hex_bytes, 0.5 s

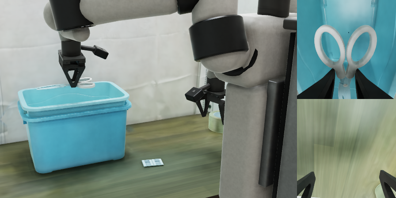R 210 399 1102, 1 100 -1, -58 1 82, 89. L -234 282 1093, -5 99 12, 36 13 -92, 29. Camera 539, 0 29 96, 100 0 0

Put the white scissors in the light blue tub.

80080080080080080002384C7A780E7F97E27A4FFF
